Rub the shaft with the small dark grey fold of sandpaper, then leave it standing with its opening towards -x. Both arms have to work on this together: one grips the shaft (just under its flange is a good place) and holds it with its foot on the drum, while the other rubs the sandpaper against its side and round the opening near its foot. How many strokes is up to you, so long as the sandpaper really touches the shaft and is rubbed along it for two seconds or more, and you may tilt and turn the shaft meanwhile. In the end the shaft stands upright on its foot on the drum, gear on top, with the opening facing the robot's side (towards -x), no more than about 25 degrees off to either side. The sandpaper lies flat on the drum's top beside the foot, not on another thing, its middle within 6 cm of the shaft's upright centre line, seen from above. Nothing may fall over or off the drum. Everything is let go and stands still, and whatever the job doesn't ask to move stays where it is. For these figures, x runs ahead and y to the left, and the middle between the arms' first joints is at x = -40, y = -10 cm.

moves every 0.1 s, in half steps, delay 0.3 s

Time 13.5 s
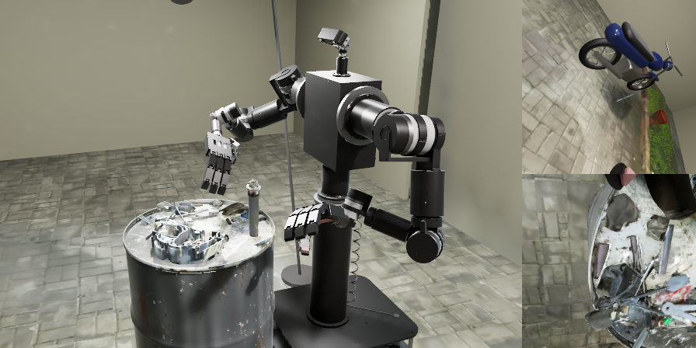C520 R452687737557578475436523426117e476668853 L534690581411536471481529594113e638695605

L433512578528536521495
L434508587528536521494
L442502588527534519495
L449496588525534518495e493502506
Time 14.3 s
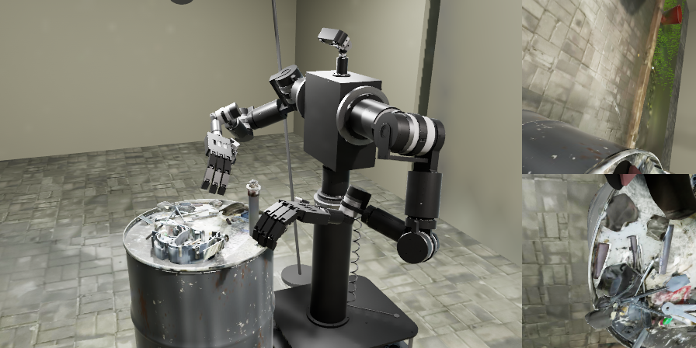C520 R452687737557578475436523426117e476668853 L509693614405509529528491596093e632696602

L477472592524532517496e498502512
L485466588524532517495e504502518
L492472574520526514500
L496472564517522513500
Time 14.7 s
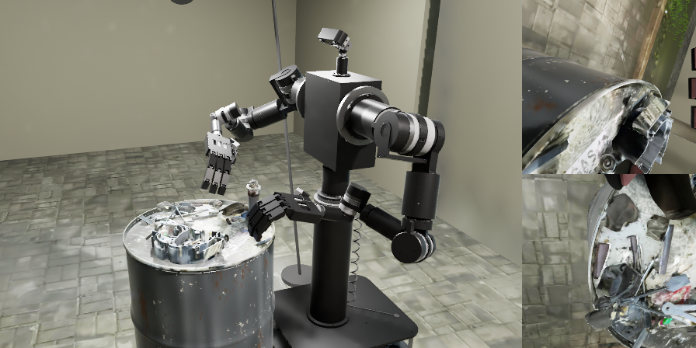C520 R452687737557578475436523426117e476668853 L502688635415488551553479582084e629697602

L498478546512516509495
L498486529509510505495e515500523
L499492515504504501500e519500524
hold
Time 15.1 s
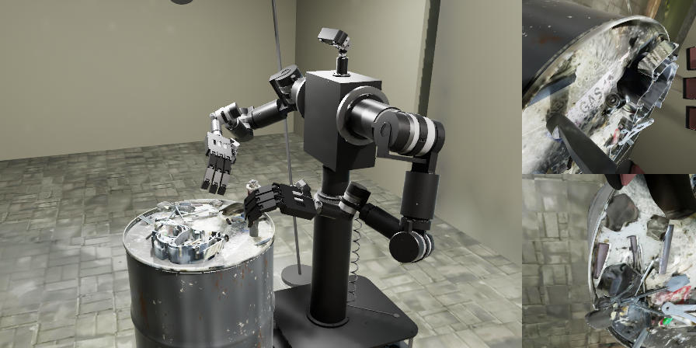C520 R452687737557578475436523426117e476668853 L501682648426473562568474569079e629697604

hold
hold
hold
L495500513
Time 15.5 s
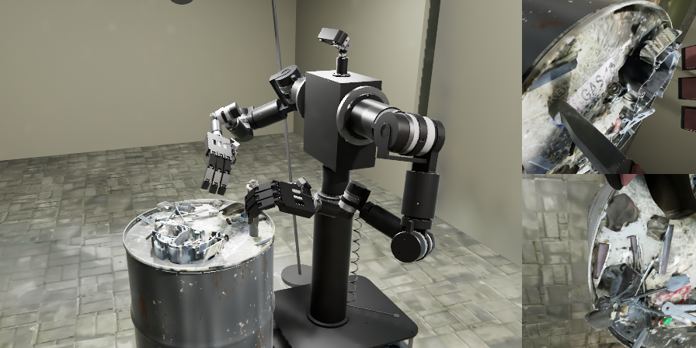C520 R452687737557578475436523426117e476668853 L501681650428472563569473567079e630697607

L488500527
L484500539
L482500544e493504555
L483500541e497502554
L488502534
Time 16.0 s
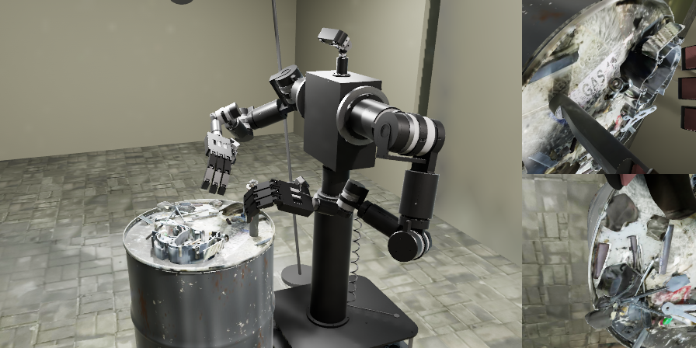C520 R452687737557578475436523426117e476668853 L499681655428472563569473567079e628698611

L486500533
L486498531
L489498524e500498534
L492500516e507496532
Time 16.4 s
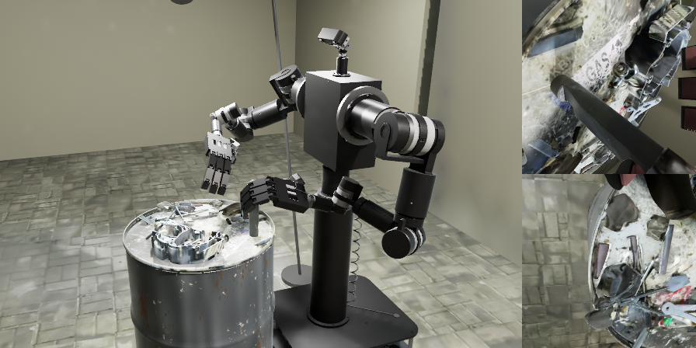C520 R452687737557578475436523426117e476668853 L496681663428472563569473567079e626698620

L497502508
hold
hold
hold
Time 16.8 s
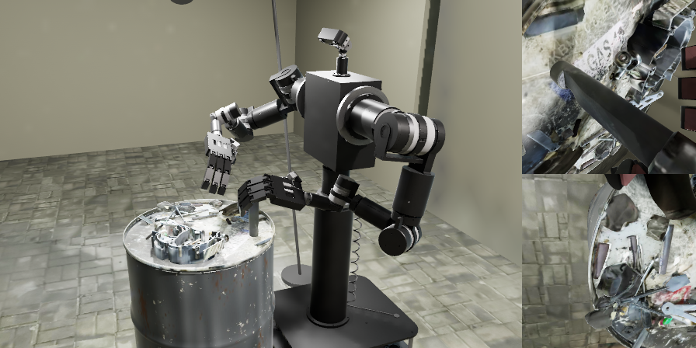C520 R452687737557578475436523426117e476668853 L494681667428471563569473567079e625698625

L497498501500500500491
L497494501500500500491
L497494501502500501490
L497496503502500501488
L497498501500500500483e508498514
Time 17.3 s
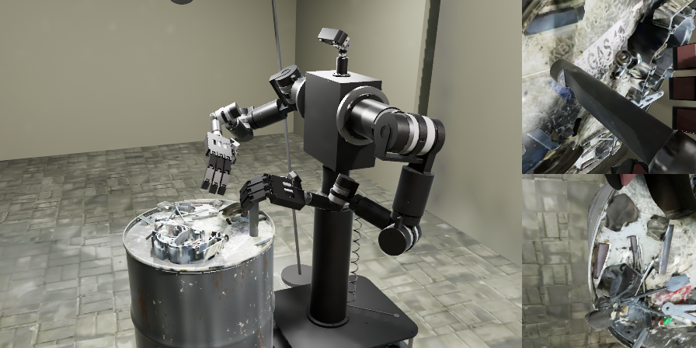C520 R452687737557578475436523426117e476668853 L494681667428472563569473567071e625698626

L498498499500500500481e510498512
L497502497500500500488
L496500499500500500486
hold
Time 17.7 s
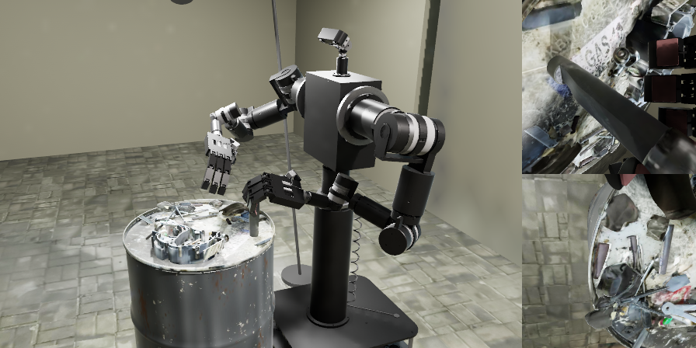C520 R452687737557578475436523426117e476668853 L493680667428471563569473567041e625698627

hold
Re498498499 Le493502489
L500500500499508502500
L498500499499516502500
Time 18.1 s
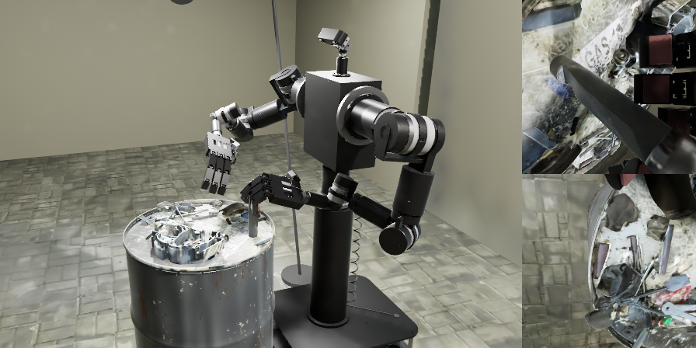C520 R452687737557578475436523426117e476668853 L493680667428471563569473567028e625698626

L497500497500530500500
L498498495500542500500e503500403
L497498490497552501500e488492376
L495500490497558501500
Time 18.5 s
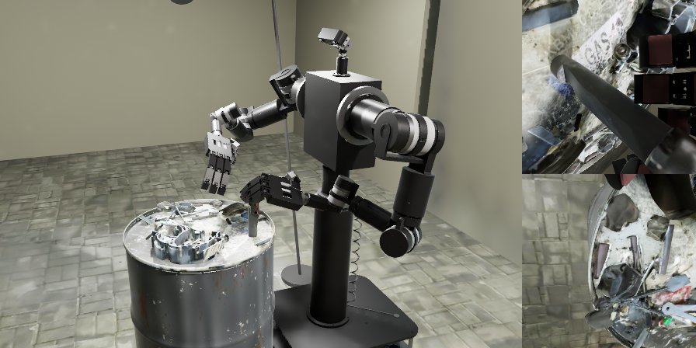C520 R452687737557578475436523426117e476668853 L493680668437471572578473556028e623698616

L493500489497562501500
L493500491497564501500
L489500490496562501500
L488502491495560502500
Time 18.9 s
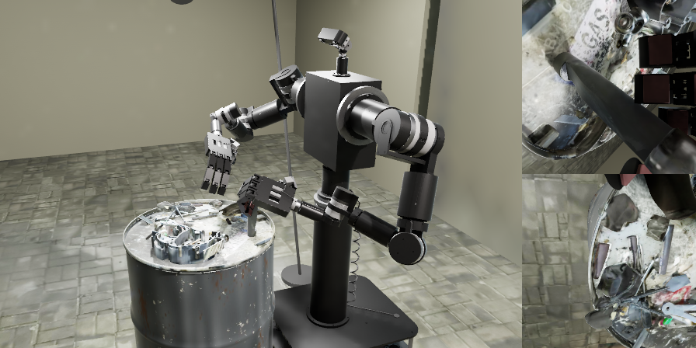C520 R452687737557578475436523426117e476668853 L493680668475469592595472516028e615693588

L488502493494552504500
L492504497494550504500e432486511
L496508501493542502500e449502528
L499514504493534502500e454500528
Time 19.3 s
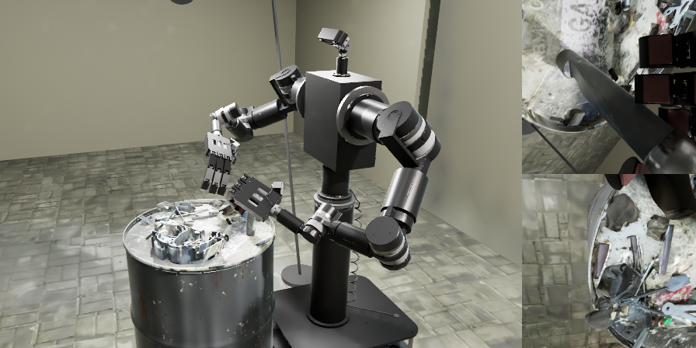C520 R452687737557578475436523426117e476668853 L491679667515468594593473476028e594681566

L499514504494518500513e474502518
L497506501496504501513
L501500498500500500518
L501500498500500500513
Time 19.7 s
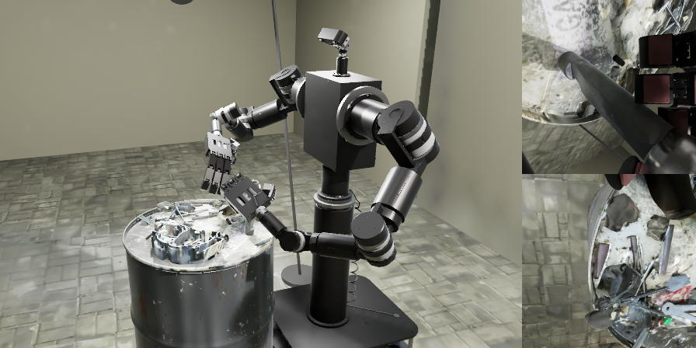C520 R452687737557578475436523426117e476668853 L491680667534471589587473458037e586681568

L501500496500498500516
L503500492500496500511
L505500493500494500510
L505502493500492500506e530516511
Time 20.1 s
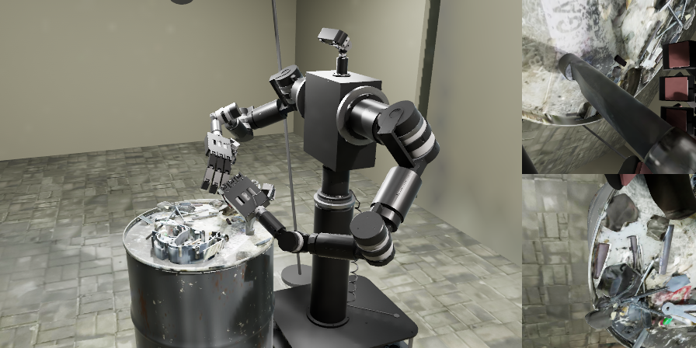C520 R452687737557578475436523426117e476668853 L491680667534471589587473458063e587681569

L506502496500484500500e547526522
L504500499500476500500
L506498500503466499500
L509500499503458499500
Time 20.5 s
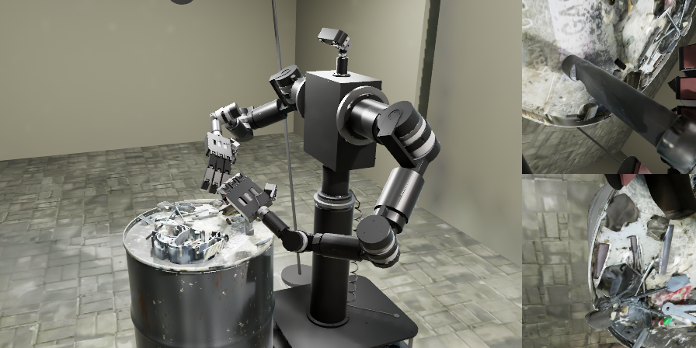C520 R452687737557578475436523426117e476668853 L491680665527472592590473466074e595685573

L513502500503450499500e625552635
L510500502503444499500e627538676
L513496505507442498500
L513500505505440498500
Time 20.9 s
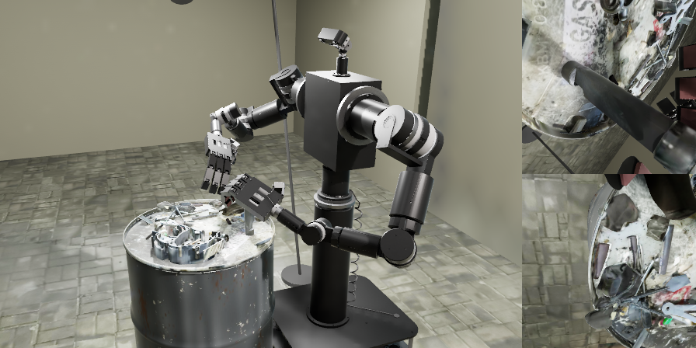C520 R452687737557578475436523426117e476668853 L492680665497474596597475497074e615693594

L511502504505442498500
L511502506505444498500e556440674
L508500507504452499500e532446622
L507498509504460499500
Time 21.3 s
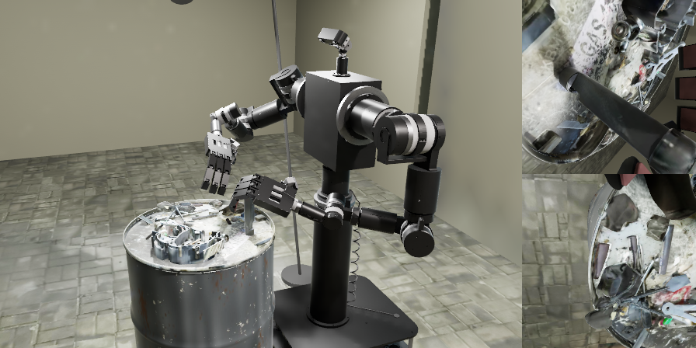C520 R452687737557578475436523426117e476668853 L494680665455472585589475538074e636693635

L504502506503472499500
L502500505503484499500e499490521
L501500503500492500500e499502497
L501498504
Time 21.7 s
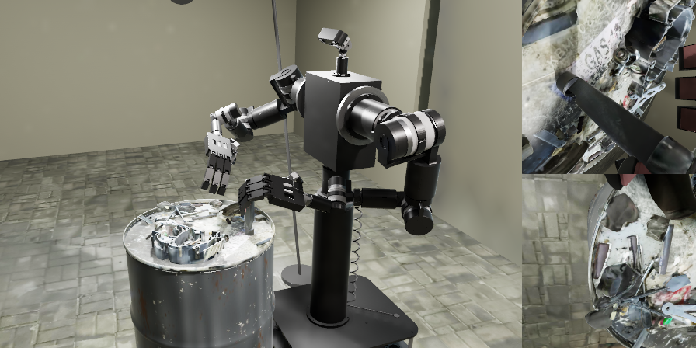C520 R452687737557578475436523426117e476668853 L495680666431471567573473563074e642683659

hold
hold
hold
L492500504500506500500
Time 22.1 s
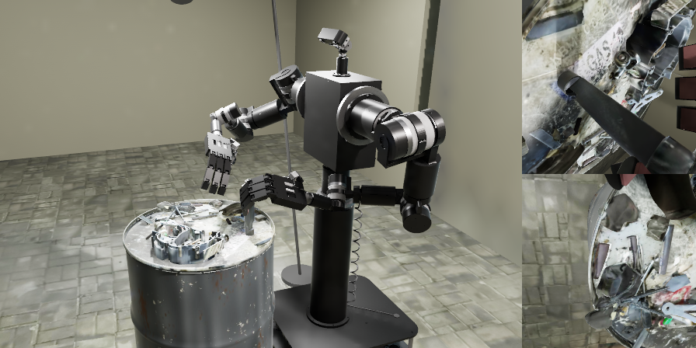C520 R452687737557578475436523426117e476668853 L495680666429471564571473566074e641683660

L485500507500512500500
L480500508500514500500
L478500509500516500500e476530455
Re507510488 L479498510500510500500e479524465
Re509512486 L484496509
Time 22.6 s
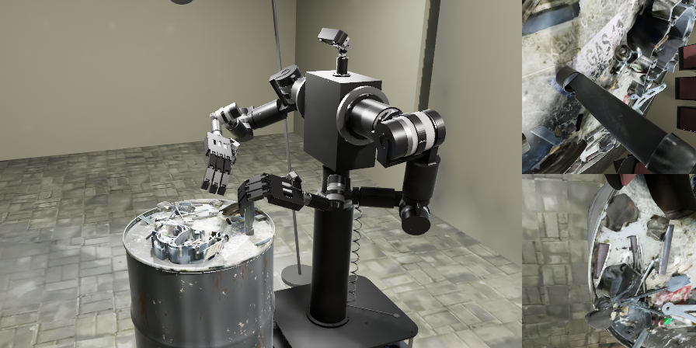C520 R452687737557578475436523426117e476669852 L493680668434471569575473560074e639685657

L488498509500502500485
L493500508500500500485
R502498494502502501500 L495500502500500500482
R505498487504504499500 L496500501500500500480
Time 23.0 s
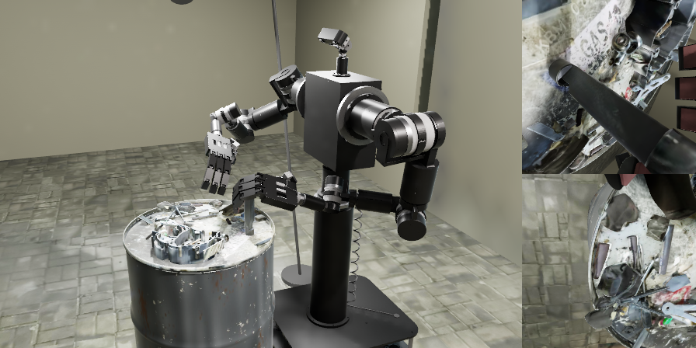C520 R452687737557578475436523426117e476670851 L489680670438471573578473556058e636688653

R506498477504504499491 L496500499500500500489
R508498473506506500491e499514455 L496500499500500500487e495508485
R509500469506506500496e502516448 Le497508484
R512500466506506500494
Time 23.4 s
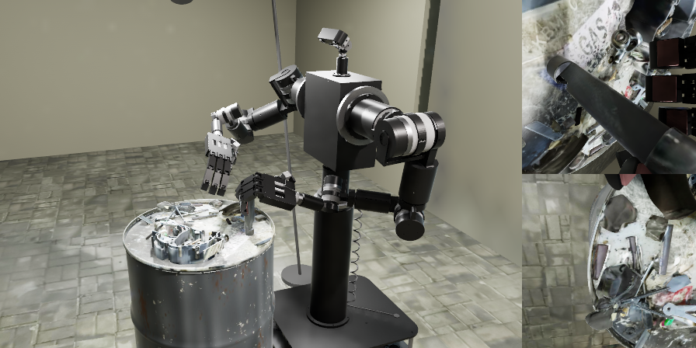C520 R453687735557578475435525429107e476670847 L488680670438471573578473556029e635688653

R512502466508508501494 L500496500
R512502466508508503493 L500492500
R512504468506508500495 L500490500
R511506470506506500494e515518442 L500490500
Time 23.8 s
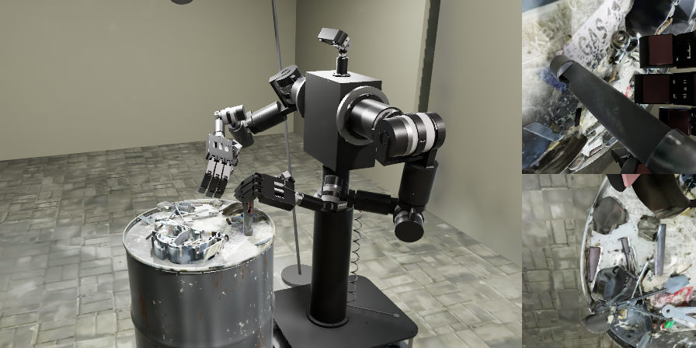C520 R455687728556580476430529435096e476673837 L488680670437471573578473557028e634689652

R511512470508506501494e523524436 L498492487
R516514468507508498493 L496494475
R514516467506508500494 L494496459500498500500
R514518467508508501493 L493496449500496500500
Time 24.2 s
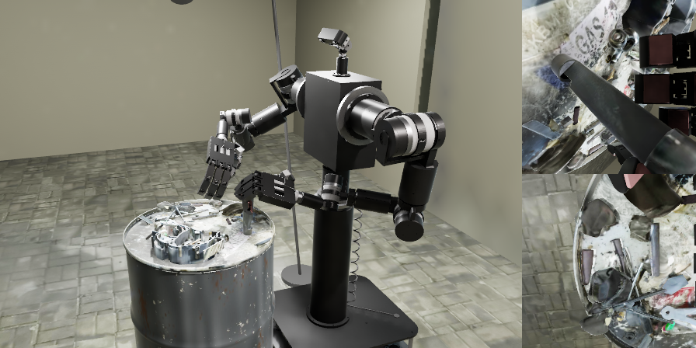C520 R457689722554581478426532441083e477675827 L488679669437471573578473556028e634689652

R516518468508508501495e541522428 L492498446499496502500e495514468
R516518468508508501493e552526423 L492498446499496502500e494514464
R519516471506508496496 L493498444
R513514475504506499494 L494498440500496500500
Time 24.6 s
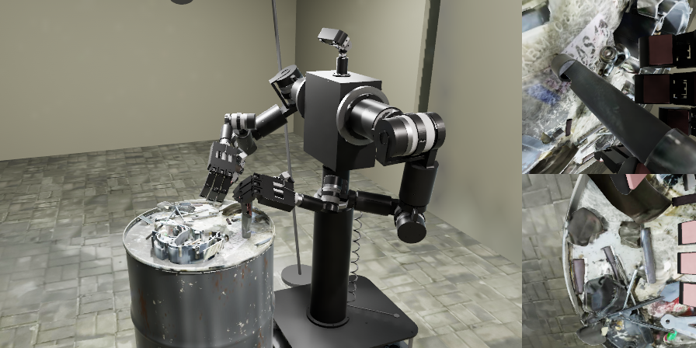C520 R459693715551583480422535448069e481677816 L486678659436472571577473558028e634690649

R510510484504504501500e535512457 L494498451
R508506490504502499500e539512457 L496498464
R507504492 L498498482
R503500497 L499498496
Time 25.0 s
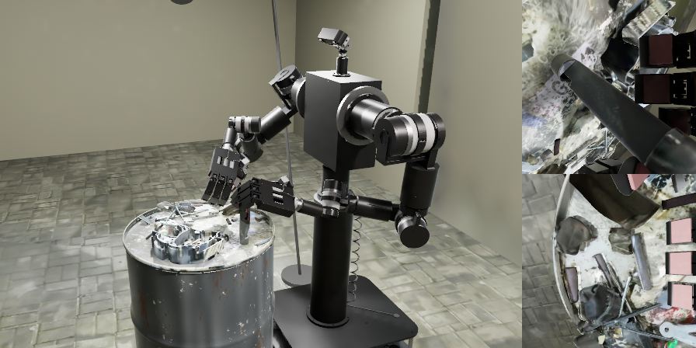C520 R461696711550584480420537453065e488680805 L485678648434472570575473560028e633692644

hold
hold
R507512492500510500500
R514524484500518500500
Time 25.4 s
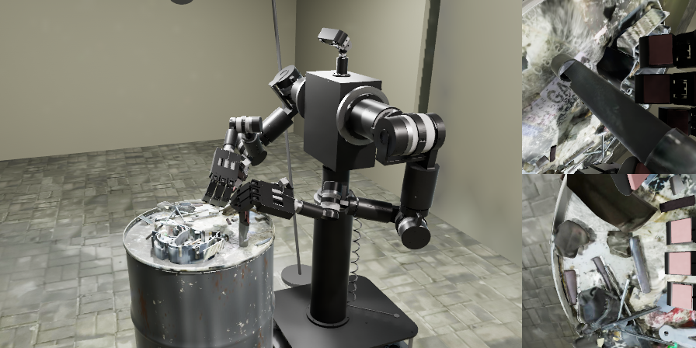C520 R462696710551584481420538454065e494682800 L485678645434472570575473560028e632692642

R522534480500520500500e581528464
R525538477500522500500e597530457
R527538480499518497500
R517536487500512500500
R508536495
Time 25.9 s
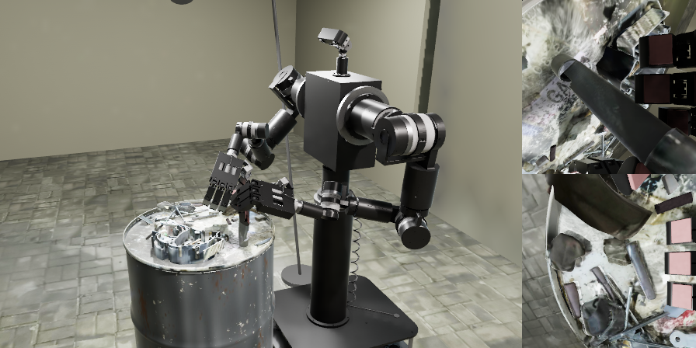C520 R466702706547584473413538467065e503686796 L485678645434472570575473560028e632692642

R504534499e534510500
R501528503e531508496
R504522499
R501510496501484498500
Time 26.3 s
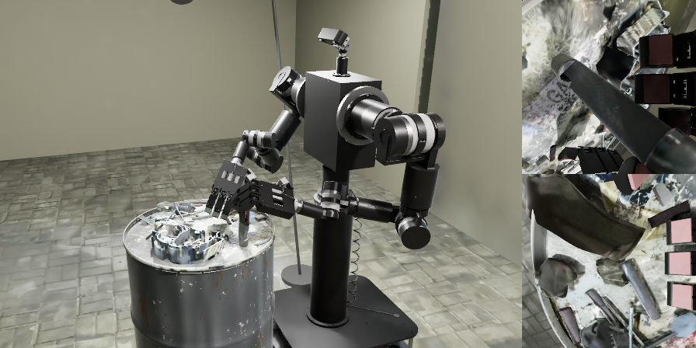C520 R467710704545584471412537472065e512688795 L485678645434472570575473560028e632692642

R504504495501470498500
R500500494500466500500
R503500491500462500500
R504498489500460500500
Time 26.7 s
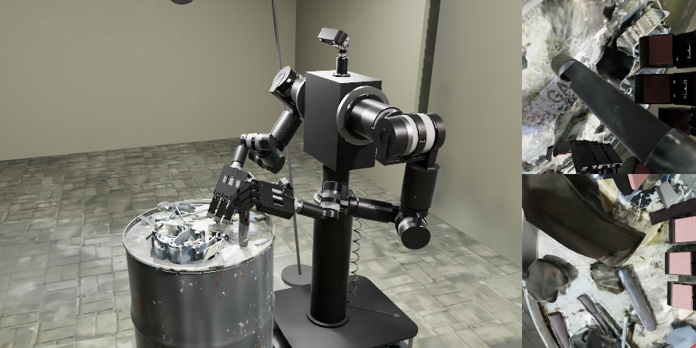C520 R469712703549584476416538461065e511688796 L485678645434472570575473560028e632692642

R505498487500458500500
R506500483500456500500
R504500482500456500500
R507498481501456498500
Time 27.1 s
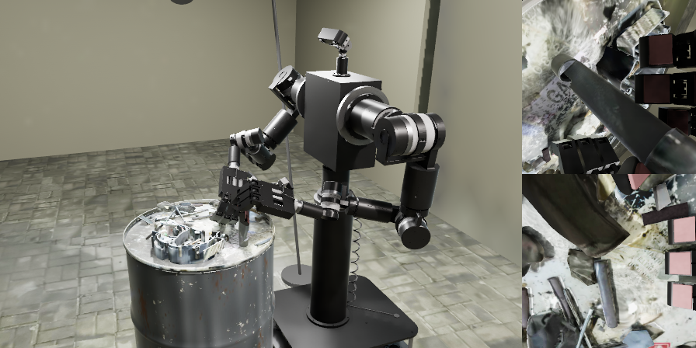C520 R470712701554584493432538437065e499684798 L485678645434472570575473560028e632692642

R508498479501456498500
R506498479500456500500
R508498477500458500500
R508498477501460498500
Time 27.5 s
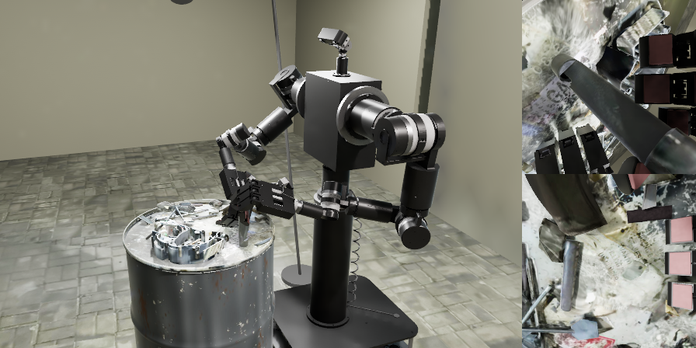C520 R472713696553584511458538418064e488676794 L485678645434472570575473560028e632692642

R506498479501460498500
R504498482500464500500
R504498482502468501500
R503484491503486499500e503472463
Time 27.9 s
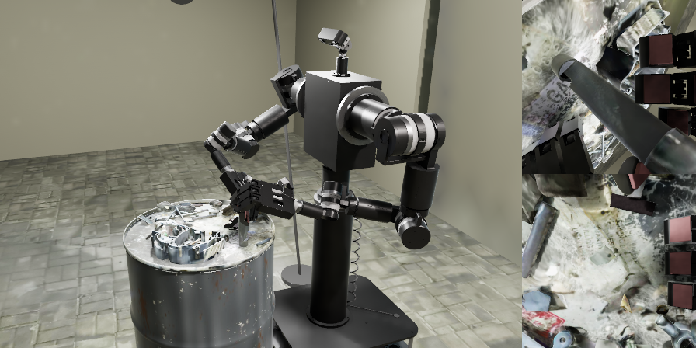C520 R473713692547584528487538408065e482666785 L485678645434472570575473560028e632692642

R503470499501504498500e510500491
R502468501498514499500
R501468504499520502500
R495468513499534502500
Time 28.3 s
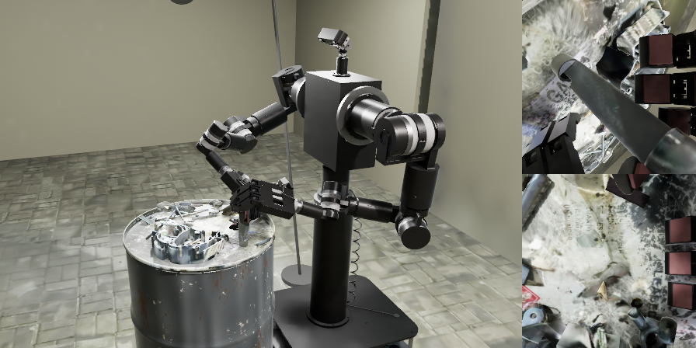C520 R474709690544583534497539408065e481660779 L485678645434472570575473560028e632692642

R491468520500546500500
R488472521497550501500
R486474520497552501500e544550527
R489482517499540502500e538536512
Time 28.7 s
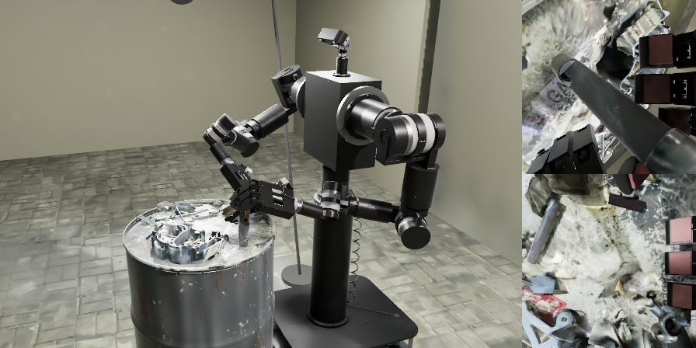C520 R473702693551583522474539412065e484667784 L485678645434472570575473560028e632692642

R495488509500528500500
R498494506500514500500
hold
hold
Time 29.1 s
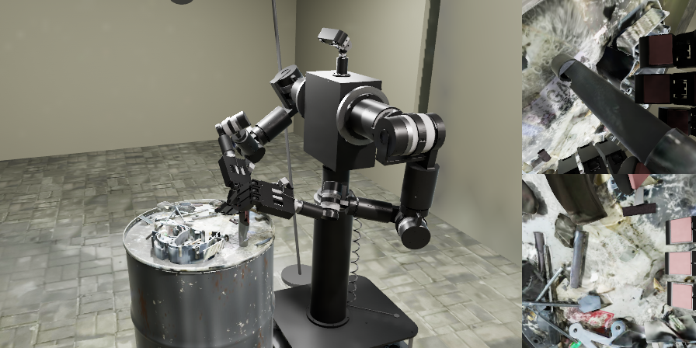C520 R471698696555583505447539425065e489674789 L485678645434472570575473560028e632692642

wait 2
R502510511500512500500
R504518523500526500500
R507528528500532500500
R508532531500534500500
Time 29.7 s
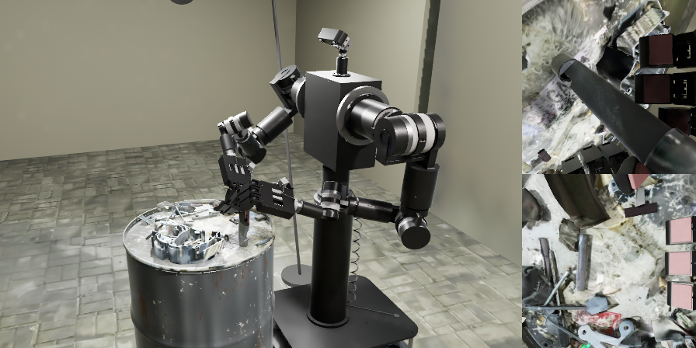C520 R471698697555584501443539427065e493677790 L485678645434472570575473560028e632692642

R508534524500528500500
R506532517500520500500
R505530508500508500500
R503530503
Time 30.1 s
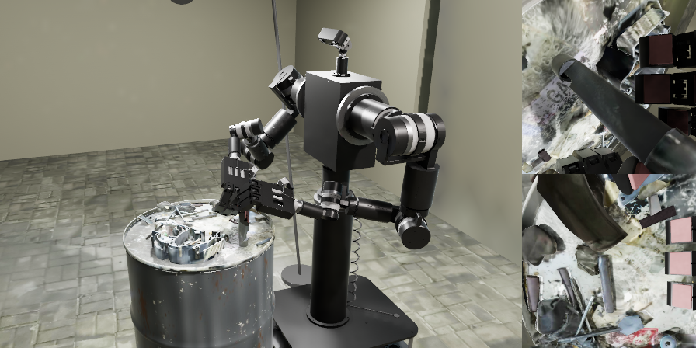C520 R472704703554584488427538443065e501684795 L485678645434472570575473560028e632692642

R501526503
R500524500
R500516500
R502508501
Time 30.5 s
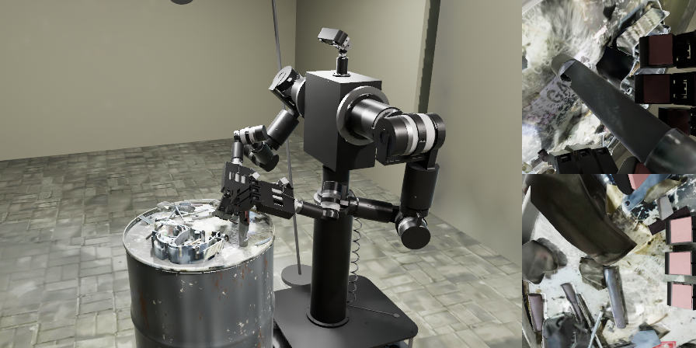C520 R472710704553584486425538445065e506687798 L485678645434472570575473560028e632692642

R501502496500490500500
R498502493500480500500
R496500488500474500500
R497500486500468500500
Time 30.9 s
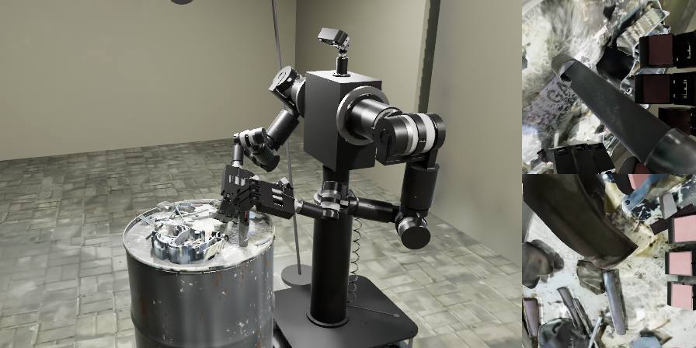C520 R473712704553584488427538443064e505687799 L485678645434472570575473560028e632692642

R497498484500464500500
R496498482500462500500
R497498478501460498500
R500500477503460499500
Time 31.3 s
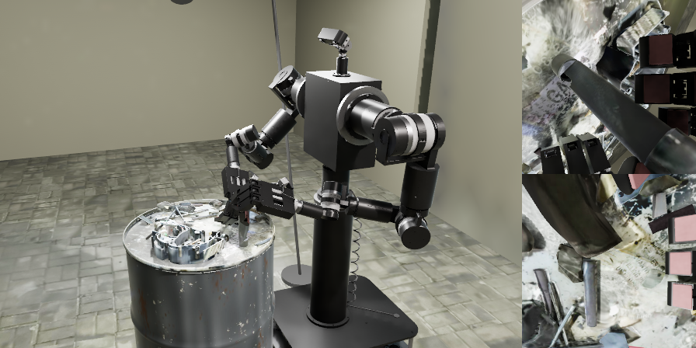C520 R472712701555584501443538427065e497682797 L485678645434472570575473560028e632692642

R500498477500460500500
R500498477500462500500
R502498477500464500500
R502498477500466500500
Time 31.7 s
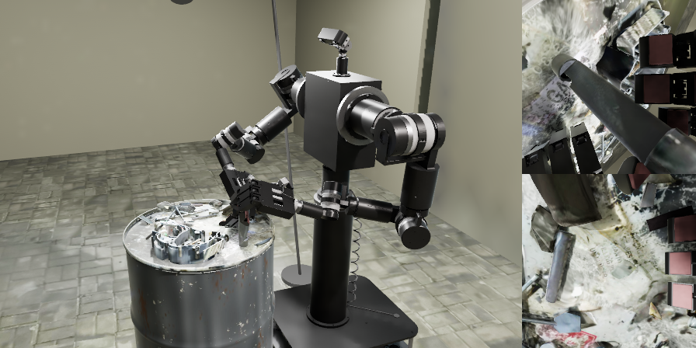C520 R472713696552584518469538413064e487673791 L485678645434472570575473560028e632692642

R502498482503472499500
R501498485503476499500
R501484492500492500500
R503472499500508500500e511510500
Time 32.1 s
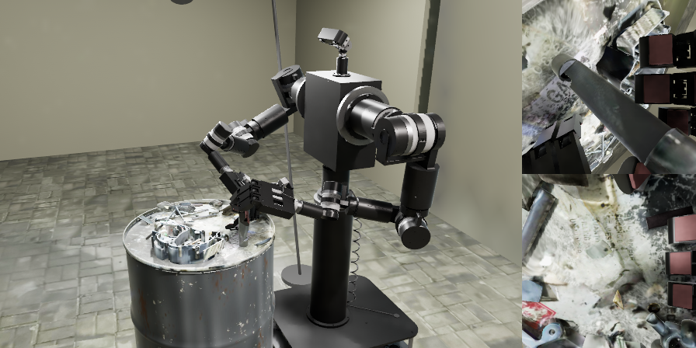C520 R473713692545584531492538408065e482664783 L485678645434472570575473560028e632692642

R503470503500518500500e519526511
R505468504500524500500
R500468513497542501500
R498468518497558501500
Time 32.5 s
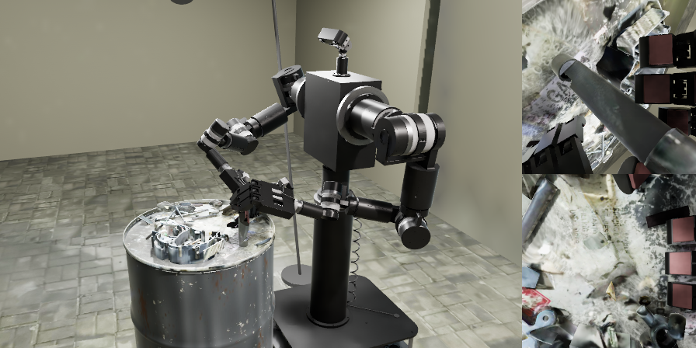C520 R473708691547583530489539409065e482663781 L485678645434472570575473560028e632692642

R497472520499562502500
R496472518499564502500
R498480512497550501500
R499488508499534502500
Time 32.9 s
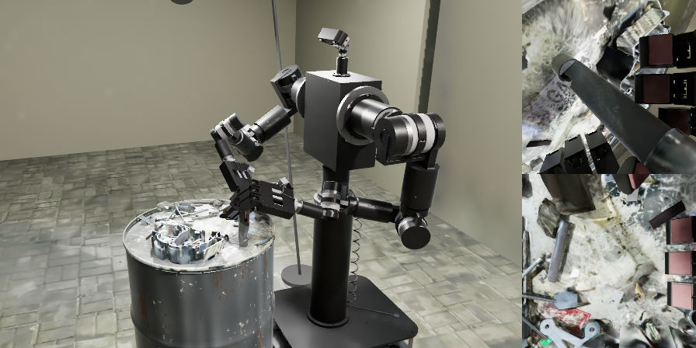C520 R473701694555583509454539421065e489673787 L485678645434472570575473560028e632692642

R499494504500516500500
hold
hold
hold
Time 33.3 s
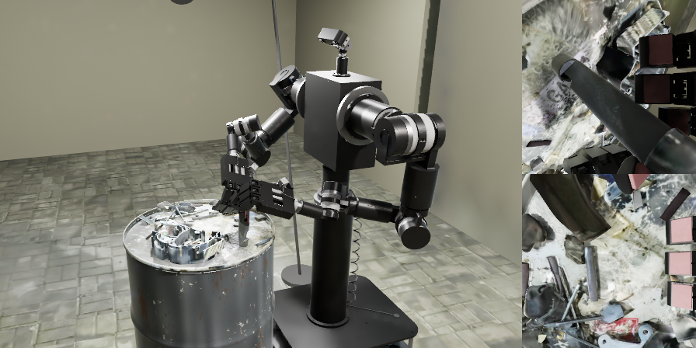C520 R472697696555584494434539436065e496679790 L485678645434472570575473560028e632692642

hold
R517504517498510495506 L500500500505504498500
R532506535495518490506 L497500501508508495500
R544510548494524487513 L496500505506512496500
R553512553493530485512 L494498511503514499500
R555512552493530485514 L486500527500516500500
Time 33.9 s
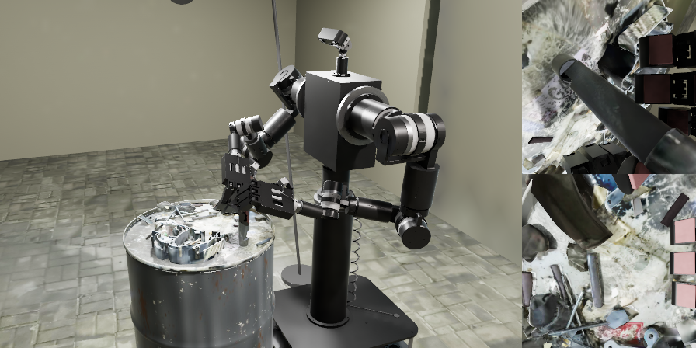C520 R475698700557581488431540440071e501683792 L484678646436471571577470557028e631693642

R552510549493530485510 L479500541500518500500
R551512546493530485514 L476500549500518500500
R552516545493528485510e630520507 L477500551500514500500
R549518541493526485513e642510501 L478500549500510500500
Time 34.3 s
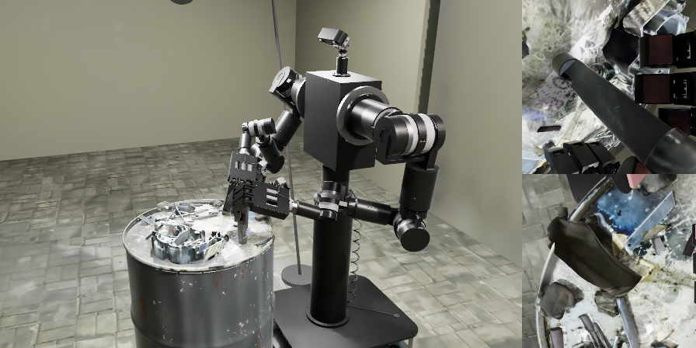C520 R486700711561573470423546455093e519691799 L482678652445470578583468546028e628694639

R552520538492528482509 L478500549500508500500
R538520529494520487508 L478500549500506500500
R527520520497512490500e578492503 L478502547500506500500
R511518510499508496500e557490491 L482502536
